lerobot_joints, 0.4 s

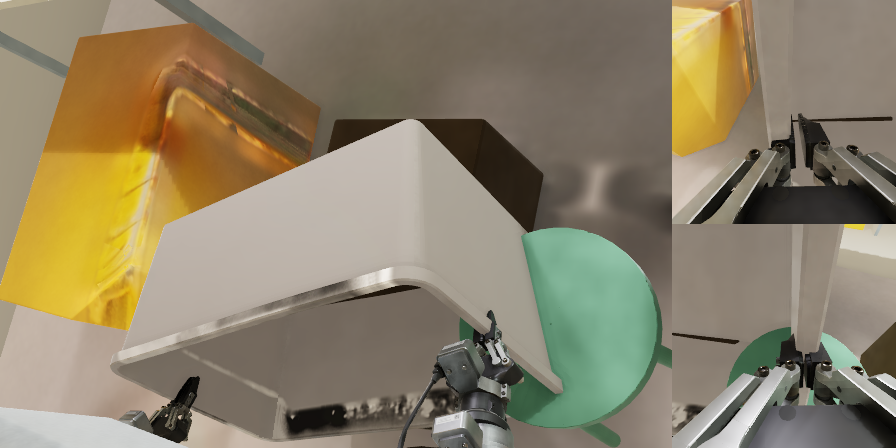R joints -40 29 -72 119 40 15 53, 298 -101 -197, 78 34 -53, 42 -90 4, 5. L joints 132 -79 -51 -99 -38 -24 18, 107 435 -234, 84 16 -51, 25 -96 11, 6. Camera 198 -528 710, 17 61 -78, 23 -79 -57
{"right_j1.pos": -39.7, "right_j2.pos": 29.4, "right_j3.pos": -72.4, "right_j4.pos": 118.9, "right_j5.pos": 40.0, "right_j6.pos": 14.7, "right_j7.pos": 53.0, "right_grip.pos": 5, "left_j1.pos": 132.1, "left_j2.pos": -78.9, "left_j3.pos": -50.7, "left_j4.pos": -99.2, "left_j5.pos": -37.8, "left_j6.pos": -23.9, "left_j7.pos": 17.6, "left_grip.pos": 6}

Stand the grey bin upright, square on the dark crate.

{"right_j1.pos": -31.2, "right_j2.pos": 28.6, "right_j3.pos": -63.2, "right_j4.pos": 126.8, "right_j5.pos": 59.2, "right_j6.pos": -4.4, "right_j7.pos": 47.6, "right_grip.pos": 1, "left_j1.pos": 140.4, "left_j2.pos": -71.6, "left_j3.pos": -54.3, "left_j4.pos": -114.0, "left_j5.pos": -44.8, "left_j6.pos": -8.0, "left_j7.pos": 6.8, "left_grip.pos": 0}
